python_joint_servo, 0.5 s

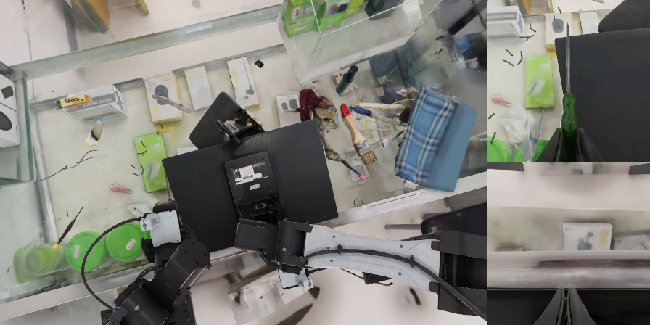R joints 69 102 63 -52 0 -113, 109 -32 33, -1 -2 -100, -4 100 -2, 4. L joints -53 49 25 -29 -36 -38, 211 194 110, 76 -2 -65, -4 -100 -1, 10. Camera 154 48 842, 18 -4 -98, -22 -98 0
right.servo_j([1.201, 1.783, 1.094, -0.904, 0.003, -1.980])
right.gripper.move(0.004)
left.servo_j([-0.923, 0.860, 0.432, -0.514, -0.631, -0.669])
left.gripper.move(0.010)

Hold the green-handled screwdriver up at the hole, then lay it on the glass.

right.servo_j([1.198, 1.705, 1.185, -1.058, -0.009, -1.984])
right.gripper.move(0.001)
left.gripper.move(0.000)
